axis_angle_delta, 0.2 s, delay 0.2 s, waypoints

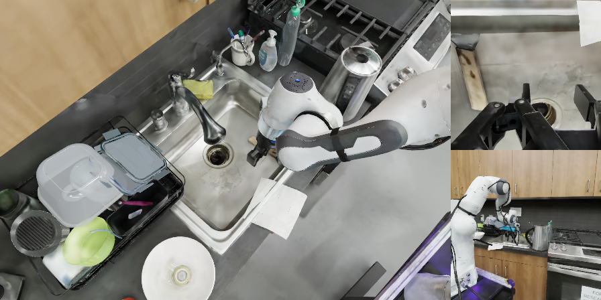R 600 97 149, 3 14 -99, -13 98 13, 52. Camera 371 430 977, 34 -29 -89, -64 -77 1

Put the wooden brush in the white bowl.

position: 2.6 -4.7 -4.0; rotation: -0.59 0.09 0.81 6.1; gripper: 5.3
